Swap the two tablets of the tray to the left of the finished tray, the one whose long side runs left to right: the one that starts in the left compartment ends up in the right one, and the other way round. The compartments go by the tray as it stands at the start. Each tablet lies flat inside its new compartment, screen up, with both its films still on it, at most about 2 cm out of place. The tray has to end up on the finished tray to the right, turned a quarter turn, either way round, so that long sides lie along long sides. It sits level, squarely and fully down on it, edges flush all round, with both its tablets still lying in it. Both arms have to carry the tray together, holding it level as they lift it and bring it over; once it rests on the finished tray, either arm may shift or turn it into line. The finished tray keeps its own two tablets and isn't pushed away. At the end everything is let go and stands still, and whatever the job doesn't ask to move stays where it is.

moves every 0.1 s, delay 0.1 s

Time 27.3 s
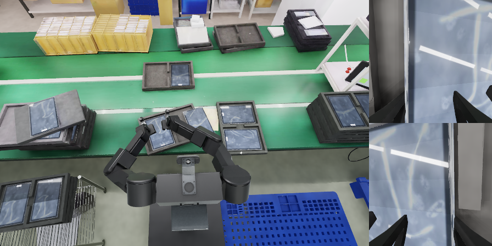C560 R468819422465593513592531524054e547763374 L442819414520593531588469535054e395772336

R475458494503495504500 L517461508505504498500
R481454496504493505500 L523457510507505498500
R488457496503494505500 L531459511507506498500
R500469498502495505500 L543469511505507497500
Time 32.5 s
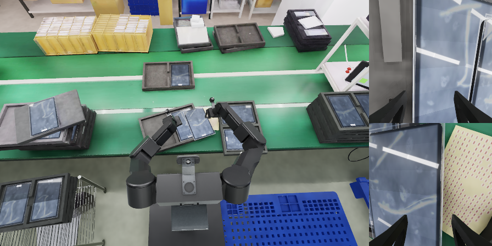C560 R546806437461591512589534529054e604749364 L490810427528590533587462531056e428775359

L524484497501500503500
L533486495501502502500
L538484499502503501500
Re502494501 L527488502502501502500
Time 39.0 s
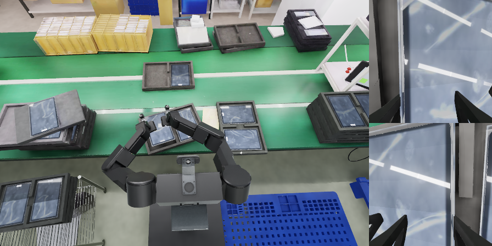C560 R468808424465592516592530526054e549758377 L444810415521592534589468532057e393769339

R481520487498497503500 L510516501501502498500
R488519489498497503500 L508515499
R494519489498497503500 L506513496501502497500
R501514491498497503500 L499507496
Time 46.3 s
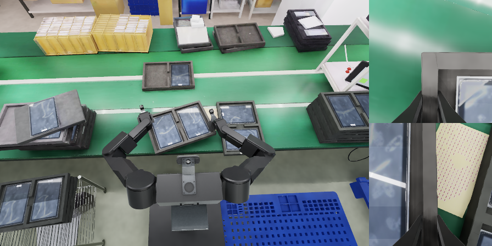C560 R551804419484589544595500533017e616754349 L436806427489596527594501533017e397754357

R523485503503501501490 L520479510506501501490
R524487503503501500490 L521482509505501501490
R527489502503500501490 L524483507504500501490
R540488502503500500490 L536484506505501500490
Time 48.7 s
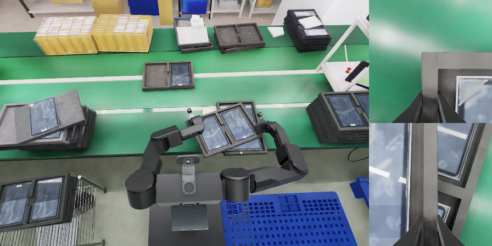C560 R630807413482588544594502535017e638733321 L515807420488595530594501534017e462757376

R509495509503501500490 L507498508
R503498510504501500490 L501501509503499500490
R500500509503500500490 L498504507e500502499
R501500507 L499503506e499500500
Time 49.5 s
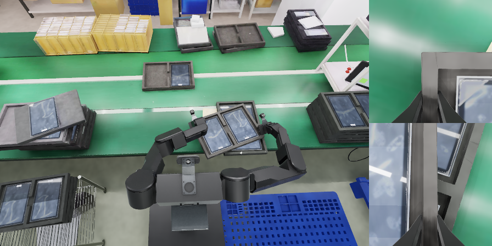C560 R634810414482587546594501535017e638735323 L519812420489594531594500534017e467760373

R501505504 L497503506
R501503504 L496502505
R501502504 L496501505
R500502504 L496501505
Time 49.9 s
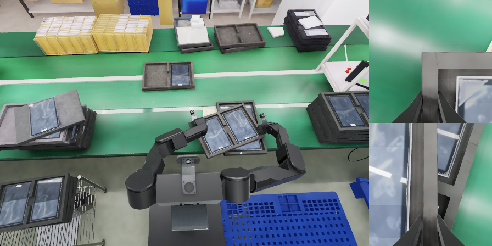C560 R635810414482587546594501535017e637735323 L520812421489594531594500534017e467761373

R500502504 L496501505
R500502504 L496501505
R500502504 L496501504
R500502504 L496501505
R500502504 L496501505
R500502504 L496502504
R500502504 L496501505
R500502504 L496501504
R500502505 L496501505
R500502505 L496501505
R500503504 L496501504
R500503504 L496502504501500501517
R500503504 L496501504501500501517
R500503504 L496501504501500501515
R500503504 L497500503
R500504504 L498500502
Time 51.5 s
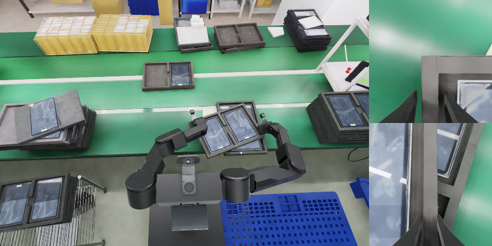C560 R635810414482587547594501535017e638735323 L519812422488594532594500534032e467761373

R500504503
R500504503
R500504504 L499485500
R500503504 L499470500
R500503504 L498461506504502501500
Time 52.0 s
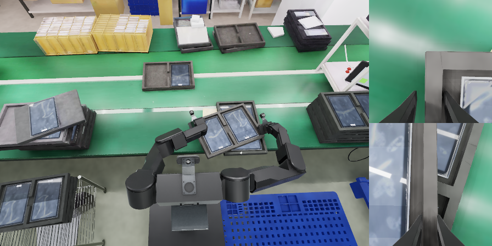C560 R635810414482586547594501535017e637735323 L519812420488595529593501536032e466760373

R504500505 L485465508508504500500
R509498506 L473483496505505500500
R513495507 L462492495506507500500
R512495506 L477495496504505500500
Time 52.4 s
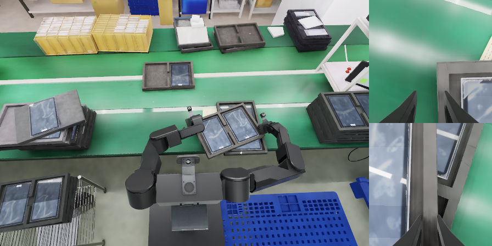C560 R635810415481586547593501536017e637735324 L511800422488592537595499531032e459756377

R508497505 L498496494502504499500
R507497504 L510497494501503499500
R507496504 L508498495
R507496504 L506498496
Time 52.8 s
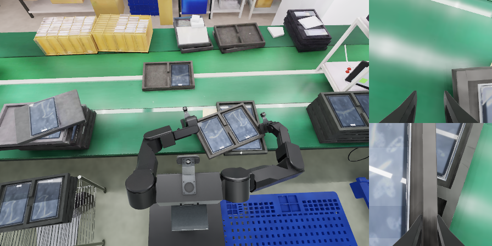C560 R636810415480586546593502536017e637736325 L506800421489591539596499530032e451756377

R507496504 L506498497
R507496504 L505498497
R507497504 L503499498
R507496504
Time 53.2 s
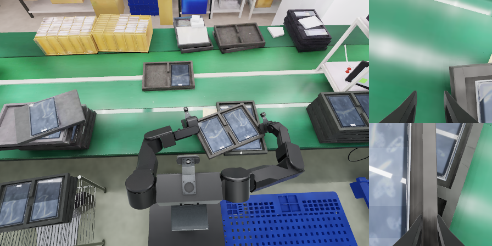C560 R636810415480586546593502536017e637736325 L507799421490591540596498528032e452757377

R507496504
R507496504
R507496504
R507496504
R507496504
R514496506 L485499499503502497500
R521496509 L471498498506504493500
R527497510501503499490 L456501495506503491500
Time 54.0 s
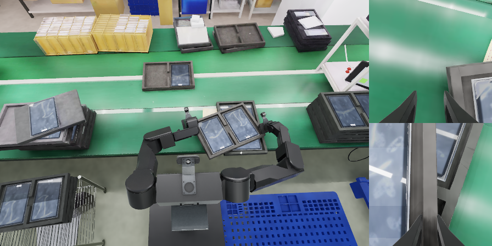C560 R636810416479586546593502538017e636736326 L507798420494590544597495524032e449759375

R525496506501505499490 L464502497504501494500e458516484
R527497505500506498490 L473496495504503497500e466504490
R529497505500506498490 L473488496507505500500
R532498506500506498490 L462490495507504500500
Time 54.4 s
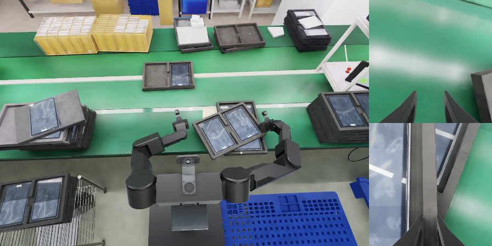C560 R639810419477586546592503540017e635737330 L495799418502586550597487519032e432766368

R529498503501507497490 L466498497504501501500
R523500501500507497490 L470496495503501502500
R518503497500506497490 L471490495506503503500
R515505497500506497490 L460490493507504504500
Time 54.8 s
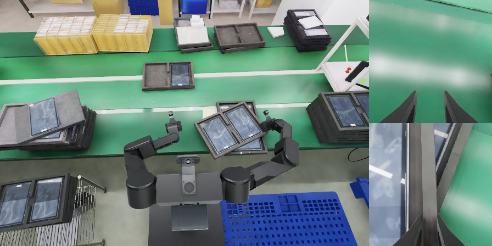C560 R641810420477586546592503540017e633737332 L482795416503581558598488513032e419766363

R515504497500506497490 L467498494503501504500
R515503497499506498516 L472497493503501503500
R515503497499506498516 L472490495506504503500
R515503498500505498515 L459492491506503504500
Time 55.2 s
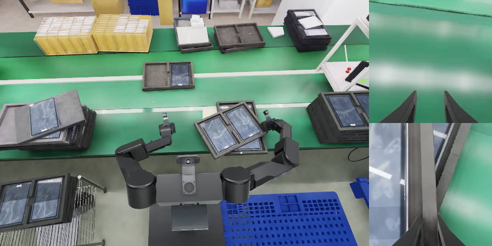C560 R642810421479585548593502538024e634737332 L473794414501578562599492508032e409765358

R509503496499503499500 L464496494504500503500
R508491496498503498500 L472494494504502503500
R507478496 L472492494505504503500
R507468496 L458492491505502504500
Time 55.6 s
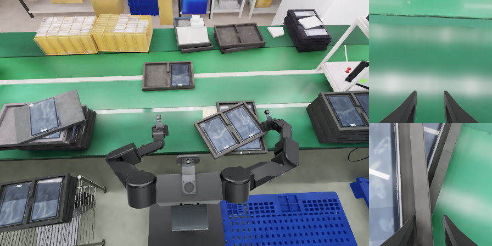C560 R644809419483588545594501534033e634736331 L460791411501572569600497501032e397764349

R505470501503499500500 L464495494503500504500
R488473503503499500500 L486497497
R466476502 L500497501e500503497
R454479503502492501500
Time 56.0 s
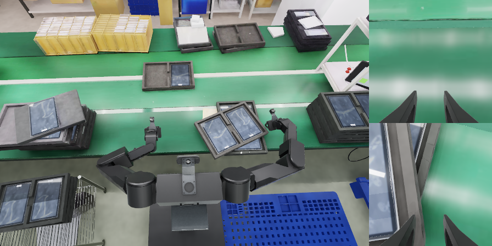C560 R648802417487588545596499528033e637732327 L451790409498571571600501502032e390761342

R452489499500492500500
R450493500500495501500
R445495495500493501500
R444494496500493501500e501505492
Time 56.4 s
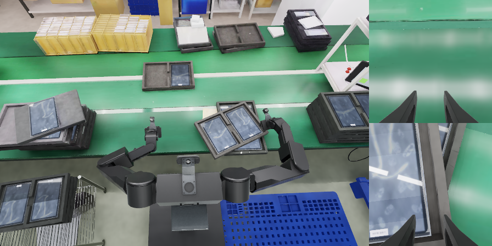C560 R636799415488589543595498530033e639730322 L451790409498570571600501501032e390762342

R445494494499493501500e500506494
R444494496501494502500
R443494496500494502500
R443494494500493502500
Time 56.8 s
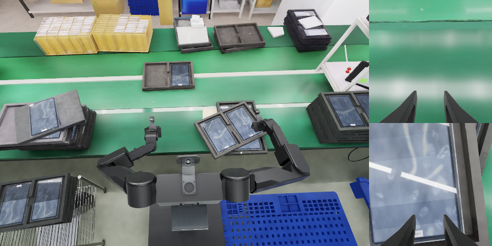C560 R621799412488591540595498532033e639732319 L451790409498570571600501501032e390762342

R444494495500493502500
R443497493499493502500
R441497494500494502500
R440498492499493502500
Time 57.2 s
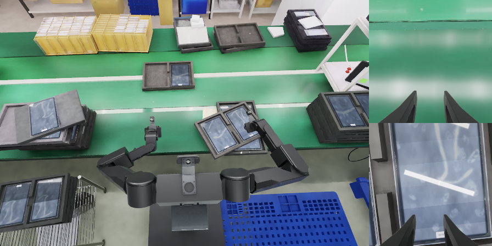C560 R608797409489592538595498532033e639733320 L451790409498570571600501501032e390762342

R440499490499493502505
R442498491499494502505
R442496491499493502500
R443495492500493502500e488523513
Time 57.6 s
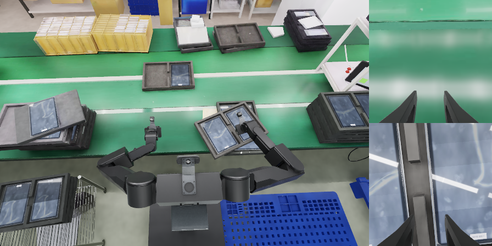C560 R593798405490594533594498533037e636738323 L451790409499570571600501501032e390762342

R443494492500493502500e487524515
R442494492500494503500
R445494492500494503500
R445494491500494503500
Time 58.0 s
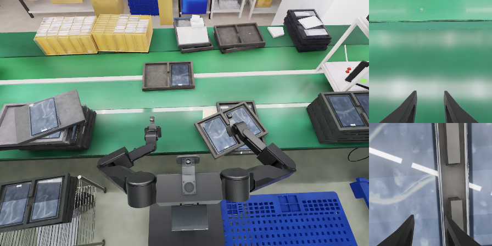C560 R578799402491595529594498535037e632746328 L451790409499570571600501501032e390762342

R446490494501494502500
R446489494501494502500
R446490493501494502500e482505531
R446491492501493502500e481501533
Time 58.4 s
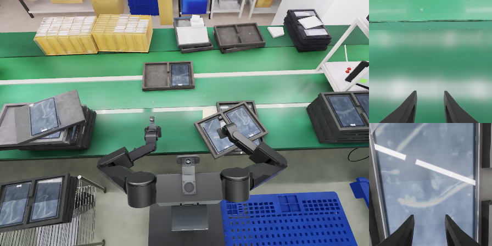C560 R563800399491596526593499536037e626753336 L451790409499570571600501501032e390762342

R450489492501493501505
R453490492501494502505
R457491492501494503500
R465490495501495502500e485490527
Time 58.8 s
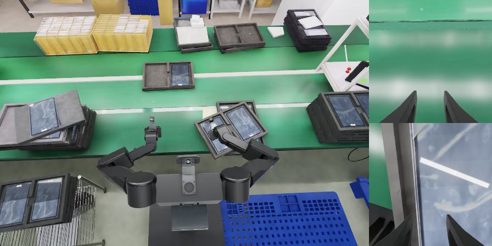C560 R549800396492597523593499538041e619755345 L451790409499570571600501501032e390762342

R473490497501495502500e490483526
R478491498502494501500
R480497496502496502500
R479500494501496502500
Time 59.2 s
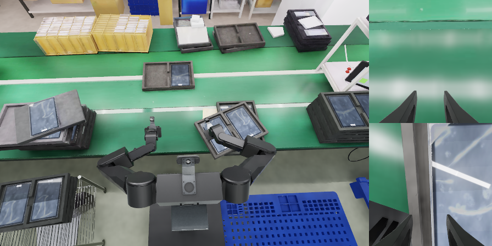C560 R543799395492597523592499538041e615752352 L451790409499570571600501501032e390762342

R481499495501496502500e492488516
R483499496501496502500e493484517
R487495498502495499500
R486494499502497501500
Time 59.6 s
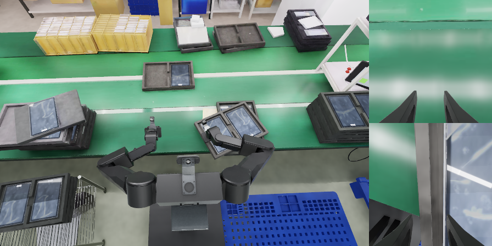C560 R540803394491597522592499539041e613750356 L451790409499570571600501501032e390762342

R485496497501496502500
R486495498501496502500e495492510
R490494498501497502500e497491509
R492491500502497501500
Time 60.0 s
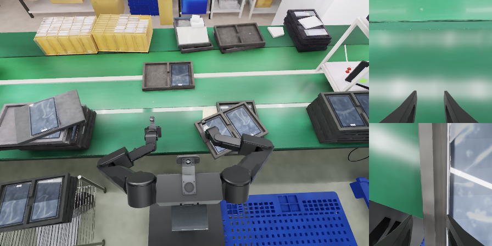C560 R538803393491597522592500540041e612749357 L451790409499570571600501501032e390762342

R492492499502497501500
R491492499501497502500
R492493499501497502500
R494496499
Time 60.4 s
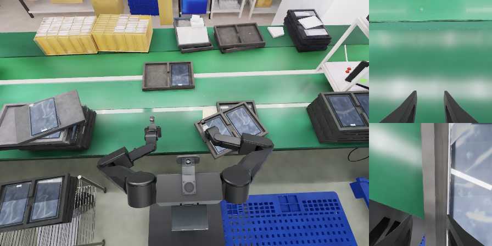C560 R537802394491597523591499541041e611748358 L451790409499570571600501501032e390762342

R496498499
R498498500
hold
hold
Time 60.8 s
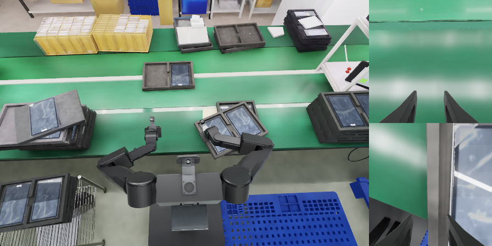C560 R536801393489597523591500542041e611748359 L451790409499570571600501501032e390762342

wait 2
R499510500
R499518501
R501518499
R504522497497502498500
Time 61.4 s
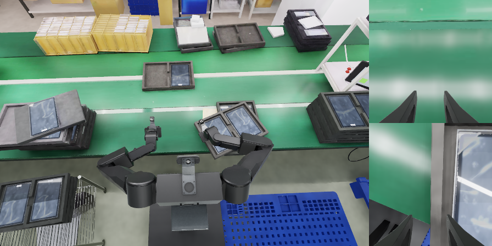C560 R534803394487596525590501544041e611748359 L451790409499570571600501501032e390762342

R504520499e498503501
R503521498e498503501
R505518499
R505514501
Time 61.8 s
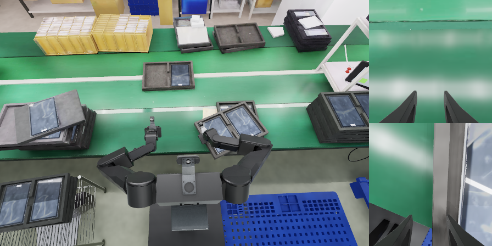C560 R534807394488596524590501543041e610750359 L451790409499570571600501501032e390762342

R504515500
R504515497
R504513496
R504510497
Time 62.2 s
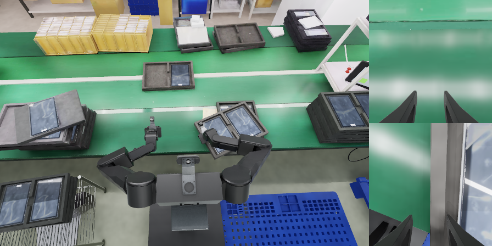C560 R535809395488596525590500543041e610750359 L451790409499570571600501501032e390762342

R506507499498501499460
R508506499499501499460
R504504498499500499474
R500503496499499500484
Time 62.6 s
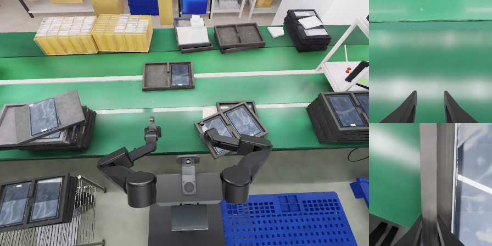C560 R537810396489596525591499541017e610750358 L451790409499570571600501501032e390762342

R500503496499499500485
R500503496499499500485
R500503496
R500503496
R501503496
R500503496
R500503496
R500503496
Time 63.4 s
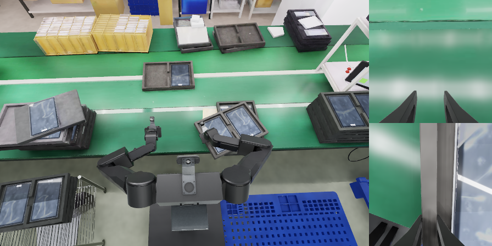C560 R537810396489596525591500542016e610750358 L451790409499570571600501501032e390762342

R500503496
R500503497
R500503497
R500502497
R500502497
R499502497
R500502497
R500502497
R500503497
R500502497
R500502497
R503500493499497499490
R506498488499495499490
R510498480499491500490
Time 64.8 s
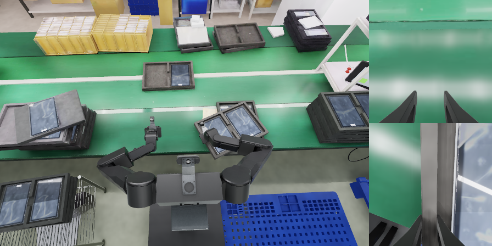C560 R537810395488596525590500544017e611750357 L451790409499570571600501501032e390762342

R514499476499490500490
R520499472499489499490
R523499470500488499490
R527499470500487499490
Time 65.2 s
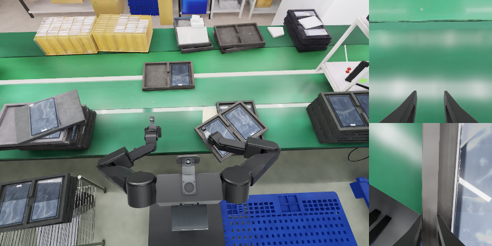C560 R541810386484596522581501558017e619746351 L451790409499570571600501501032e390762342

R529499470500487499490
R521499483500493498490
R523500484500493498490
R527500483501490499490
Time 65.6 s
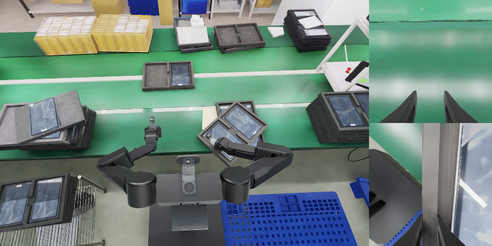C560 R549810375480596518570502571018e628739342 L451790409499570571600501501032e390762342

R525500486500494498490
R527500489500494497490
R530500487501489498490
R528500491501494497490e513484478
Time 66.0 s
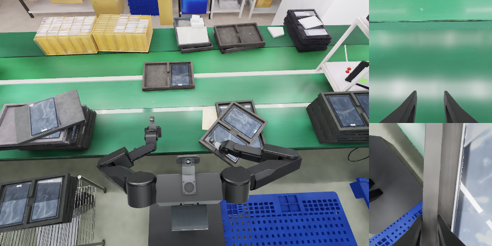C560 R556810368476596514558503582018e633733335 L451790409499570571600501501032e390762342

R531499495501495496490e511484478
R534499493502491498490
R531499497502496498490
R531500501502496497490
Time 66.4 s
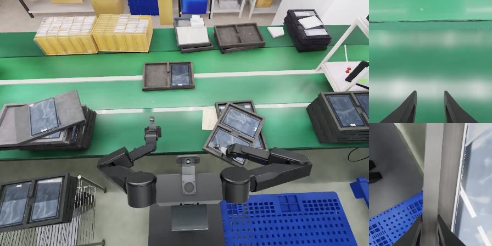C560 R565810360474596509545503589018e638726326 L451790409499570571600501501032e390762342

R534499502503492497490
R533499503503496496490
R532500507503498496490
R531500508503497497490
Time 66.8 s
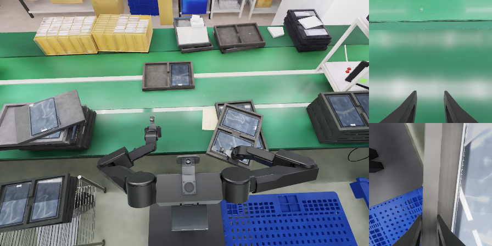C560 R571810356472596506534504594018e640721320 L451790409499570571600501501032e390762342

R533500509503498496490
R530500511504499495490
R529500512504500495490
R527500513503501495490
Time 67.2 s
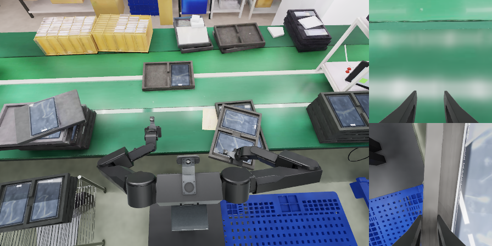C560 R576810353470595503525505597018e641718317 L451790409499570571600501501032e390762342

R527500514503501495490
R527500514504501495490
R527500514504501495490
R527500515504502495490
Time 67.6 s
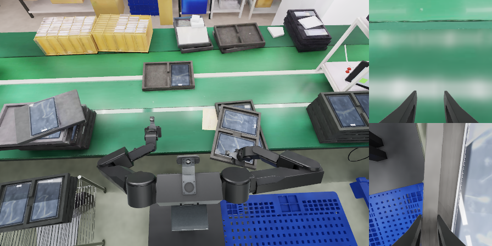C560 R579810352469595502521505598018e642716316 L451790409499570571600501501032e390762342

R525500516504503494490
R523500516504503494490
R522500517504504494490
R521500517504504495490
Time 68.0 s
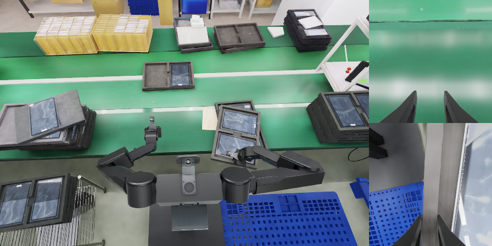C560 R580810352469595501519505598018e642716315 L451790409499570571600501501032e390762342

R521500517504504495490
R521500517504504495490
R521500517504504494490
R521500517504504494490
R521500517504504495490
R521500517504504495490
R521500517504504494490
R521500517504504494490
R521500517504504495490
R521500517504504495490
R500500500500500500490
hold
R501499502
R503500503
R502493499504502497490
R501486496508505495490
R499482489508504496490
